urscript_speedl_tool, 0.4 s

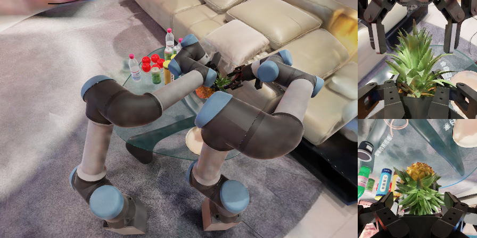R 245 709 731, -68 69 26, -35 1 -94, 85. L 210 745 741, 59 77 -22, -35 1 -94, 48. Camera 1012, -1 82 57, 100 1 0

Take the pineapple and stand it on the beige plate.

speedl(in_tool([0.000, 0.000, -0.003, 0.00, 0.00, 0.00]), a=5) # right
rq_move(0) # right
speedl(in_tool([0.000, 0.000, 0.000, 0.00, 0.00, 0.00]), a=5) # left
rq_move(230) # left
